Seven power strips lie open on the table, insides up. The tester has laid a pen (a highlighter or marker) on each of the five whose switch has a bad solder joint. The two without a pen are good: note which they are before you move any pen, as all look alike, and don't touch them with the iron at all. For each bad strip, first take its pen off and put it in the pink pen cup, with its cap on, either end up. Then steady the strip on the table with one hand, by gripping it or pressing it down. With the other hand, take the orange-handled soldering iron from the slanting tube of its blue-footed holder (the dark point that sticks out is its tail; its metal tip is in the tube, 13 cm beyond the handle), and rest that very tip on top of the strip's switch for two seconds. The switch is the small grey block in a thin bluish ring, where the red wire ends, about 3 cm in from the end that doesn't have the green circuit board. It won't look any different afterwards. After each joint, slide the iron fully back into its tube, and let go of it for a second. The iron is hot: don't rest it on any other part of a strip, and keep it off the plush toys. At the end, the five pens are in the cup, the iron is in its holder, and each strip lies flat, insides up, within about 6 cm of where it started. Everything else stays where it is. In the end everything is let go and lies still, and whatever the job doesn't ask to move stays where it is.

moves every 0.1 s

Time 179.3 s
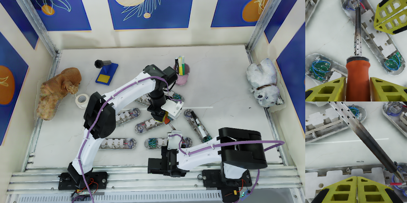C560 R516730332504561579600500496000 L507712350523592469444487418025

R502512493493500499500
R502512493493500499500
R502512493493500499500
R502512493493500499500
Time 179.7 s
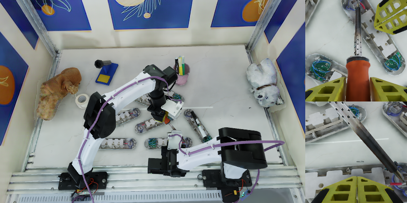C560 R516730332504561579600500496000 L507712350523592470444487418025

R502512493493500499500
R502512493493500499500
R502512493493500499500
R502512493493500499500
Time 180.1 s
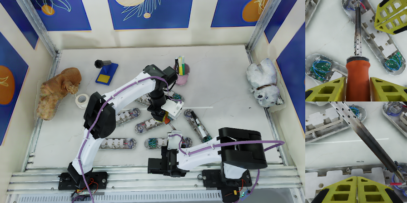C560 R516730332504561579600500496000 L507712350523592470444487418025

R502512493493500499500
R502512493493500499500
R502512493493500499500
R502512493493500499500
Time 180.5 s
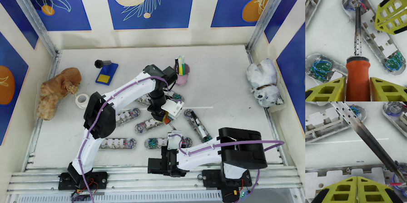C560 R516730332504561579600500496000 L507712350523592470444487418025

R502512493493500499500
R502512493493500499500
R502512493493500499500
R502512494493500499500
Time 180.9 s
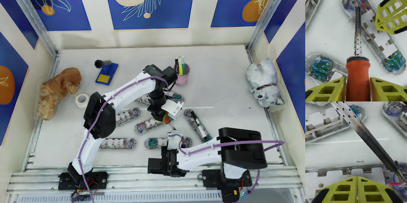C560 R516730332504561579600500496000 L507712350523592470444487418025

R502512494493500499500
R502512493493500499500 L494488495501502500490
R502512493493500499500 L489475491502504499490
R501508494494500500500 L483464499504502498490
R500504495495500502500 L478454507507500496490
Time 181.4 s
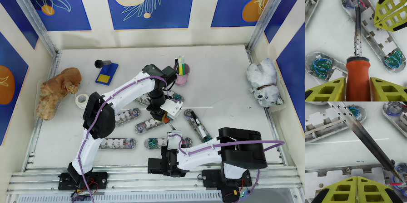C560 R516730332504561579600500496000 L506711350523593471443488419025

R499500496496500504500 L475445512508497495490
R498493497496499506500 L473443517509492494490
R497486497497499509500 L473444518510489494490
R497483498498499509500 L475451513509489495490
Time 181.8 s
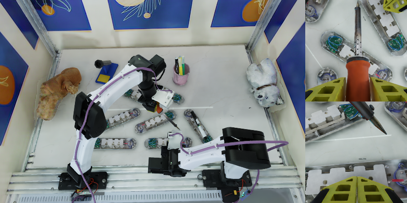C560 R515729331501564577600505496000 L497701359528594482450498413025

R498478497498496506500 L470458510508485497490
R498477495496492501500 L465464507507482499490
R499480496496492499500 L471472503505485499490
R495476498493488500540 L471473507507482499490
